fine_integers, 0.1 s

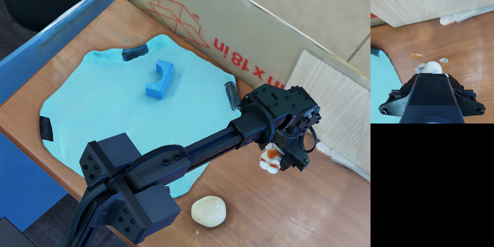R 380 -86 76, -1 1 -100, -17 -99 -1, 37. Camera 50 -192 847, 32 28 -90, 66 -75 0
37963,-8599,7620,-31201,2678,168,3742

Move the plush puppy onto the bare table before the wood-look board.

38734,-10159,6149,-31067,3773,344,0
